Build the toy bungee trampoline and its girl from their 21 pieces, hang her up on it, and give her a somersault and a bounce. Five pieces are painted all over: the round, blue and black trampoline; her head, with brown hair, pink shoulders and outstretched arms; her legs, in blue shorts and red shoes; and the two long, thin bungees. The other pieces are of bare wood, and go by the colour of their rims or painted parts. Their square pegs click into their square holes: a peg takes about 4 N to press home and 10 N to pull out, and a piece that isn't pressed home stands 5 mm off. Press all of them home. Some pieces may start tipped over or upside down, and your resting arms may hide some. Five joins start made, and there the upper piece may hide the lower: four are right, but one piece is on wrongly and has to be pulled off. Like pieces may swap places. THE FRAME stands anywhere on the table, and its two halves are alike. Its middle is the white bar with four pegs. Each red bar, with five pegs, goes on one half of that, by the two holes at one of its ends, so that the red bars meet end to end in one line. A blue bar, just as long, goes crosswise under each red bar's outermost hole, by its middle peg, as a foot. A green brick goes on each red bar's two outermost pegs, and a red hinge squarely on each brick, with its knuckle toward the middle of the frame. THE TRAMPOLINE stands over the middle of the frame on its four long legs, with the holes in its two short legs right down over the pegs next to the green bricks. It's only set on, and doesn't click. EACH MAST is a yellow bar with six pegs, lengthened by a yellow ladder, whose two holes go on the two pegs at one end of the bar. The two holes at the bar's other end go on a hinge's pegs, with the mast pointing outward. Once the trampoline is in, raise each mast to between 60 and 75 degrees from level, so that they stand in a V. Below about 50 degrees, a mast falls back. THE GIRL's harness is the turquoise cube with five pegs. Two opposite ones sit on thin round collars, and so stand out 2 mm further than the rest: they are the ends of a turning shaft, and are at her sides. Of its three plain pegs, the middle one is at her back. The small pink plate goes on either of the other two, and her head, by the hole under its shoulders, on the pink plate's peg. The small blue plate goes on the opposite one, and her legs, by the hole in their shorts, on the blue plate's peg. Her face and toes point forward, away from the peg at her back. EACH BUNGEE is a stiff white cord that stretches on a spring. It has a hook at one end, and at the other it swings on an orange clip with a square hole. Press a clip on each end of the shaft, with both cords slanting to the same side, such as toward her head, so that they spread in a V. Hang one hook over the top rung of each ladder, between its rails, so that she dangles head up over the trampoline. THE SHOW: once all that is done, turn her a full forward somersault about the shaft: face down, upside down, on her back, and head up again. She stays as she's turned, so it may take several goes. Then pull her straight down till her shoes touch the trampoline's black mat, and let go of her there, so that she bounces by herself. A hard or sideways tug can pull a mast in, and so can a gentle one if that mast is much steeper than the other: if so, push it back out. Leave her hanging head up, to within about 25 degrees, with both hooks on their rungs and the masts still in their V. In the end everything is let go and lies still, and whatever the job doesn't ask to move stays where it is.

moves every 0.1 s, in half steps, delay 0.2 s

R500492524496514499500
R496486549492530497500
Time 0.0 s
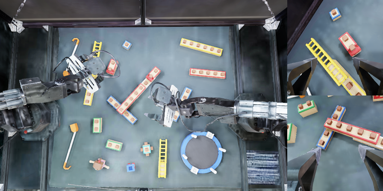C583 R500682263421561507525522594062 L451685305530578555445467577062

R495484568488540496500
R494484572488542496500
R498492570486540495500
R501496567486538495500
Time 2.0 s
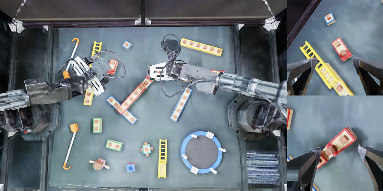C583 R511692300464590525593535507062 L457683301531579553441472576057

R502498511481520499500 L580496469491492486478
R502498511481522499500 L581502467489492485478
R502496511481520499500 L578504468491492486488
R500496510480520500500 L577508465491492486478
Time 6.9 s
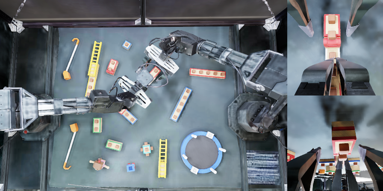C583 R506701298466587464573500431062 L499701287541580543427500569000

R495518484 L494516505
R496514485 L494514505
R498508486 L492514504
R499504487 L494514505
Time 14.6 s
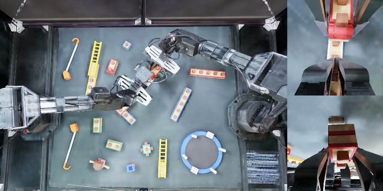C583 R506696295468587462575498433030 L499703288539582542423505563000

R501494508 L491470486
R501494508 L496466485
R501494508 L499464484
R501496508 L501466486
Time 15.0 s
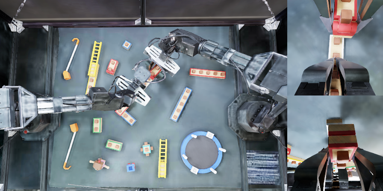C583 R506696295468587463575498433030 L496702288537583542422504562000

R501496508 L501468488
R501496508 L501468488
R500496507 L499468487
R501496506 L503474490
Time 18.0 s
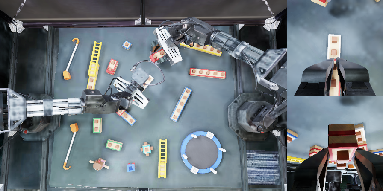C583 R509691314456587480543501410030 L495695285538583541423504563000

R529538556497540500490
R530544554497540500490
R523538534497526498490
R521546522497518498490
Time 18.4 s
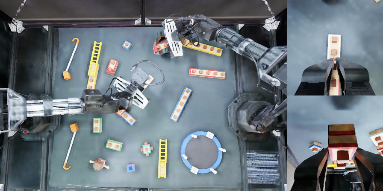C583 R513694325451587492519502402030 L495695285538583541423504563000

R519552514495516496490
R520556517495516496490
R519552514495516496490
R517546507495512496490
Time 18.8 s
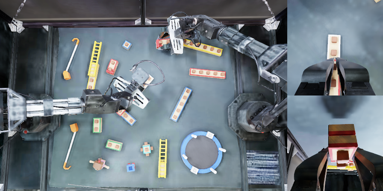C583 R515698331449586499506503400030 L495695285538583541423504563000

R513542499495506496490
R510542493494502495490
R507540490494500495490
R507540490495500496490
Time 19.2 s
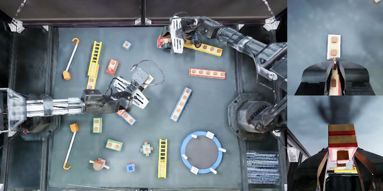C583 R517702334449586502500502400030 L495695285538583541423504563000

R509540491
R509540491
R509534491
R510530490496498495490
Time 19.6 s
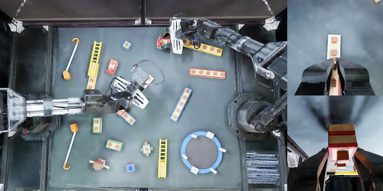C583 R517705334449586502499502400030 L495695285538583541423504563000

R510524490496498495490
R510524490496498495490
R508524489
R507524490
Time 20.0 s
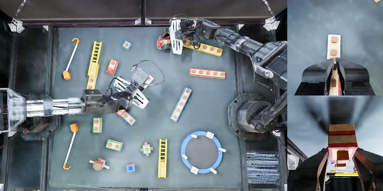C583 R517706334449586502499502400030 L495695285538583541423504563000

R507524490
R508524489495500496490
R508524489
R507522490
R507522490
R508522489
R508522489
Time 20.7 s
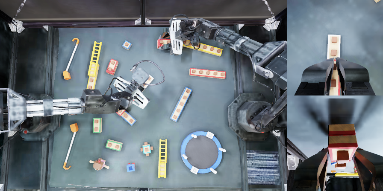C583 R517706334449586502499502400030 L495695285538583541423504563000

R508522489
R508522489
R507522490
R506518492
R505512494
R504510495
R502510497
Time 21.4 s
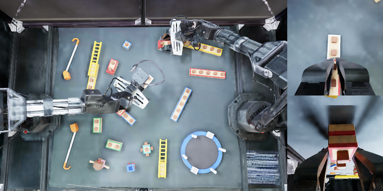C583 R517707333450586501499500400030 L495695285538583541423504563000

R502510497
R502508497
R502508497
R502508497
R502506497
R502504497
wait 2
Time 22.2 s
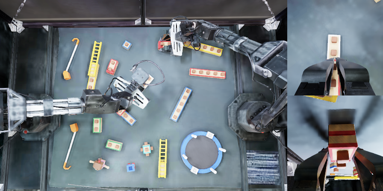C583 R518708333450587500499500400030 L495695285538583541423504563000

hold
hold
R499500502500500500515
R500500500500498500515
R500502500500500500512
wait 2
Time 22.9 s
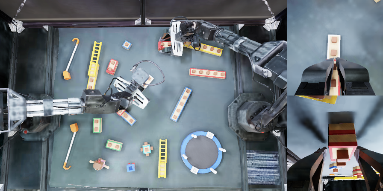C583 R518709333450587500499500400043 L495695285538583541423504563000

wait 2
R514476501
R527450500
R536416491501500498500
R539394484501498496500
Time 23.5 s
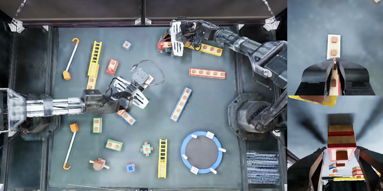C583 R519708332451587500500499400044 L495695285538583541423504563000

R553400464500498490500
R567414452501498486500
R574438452500500483505
R573456454500500483506
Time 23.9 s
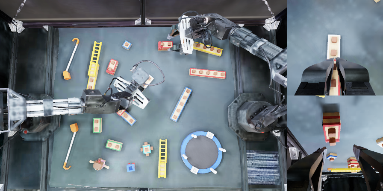C583 R525695329454589499500498400044 L495695285538583541423504563000

R564468460499500484500
R567474462500502483500
R571480460500504483500
R566484464500504483500
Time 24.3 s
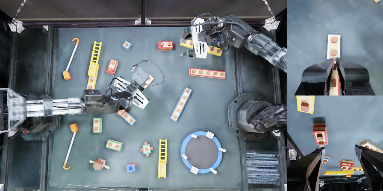C583 R539686321464593498499498400049 L495695285538583541423504563000

R569492463500504483507
R573498461500504480507
R569500463500504483500
R570506462500506483500
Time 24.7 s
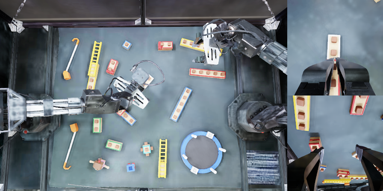C583 R549684315472596499497498400052 L495695285538583541423504563000

R573512461500506480500
R570514465500506480500
R569522466500506480505
R566528467500506480505
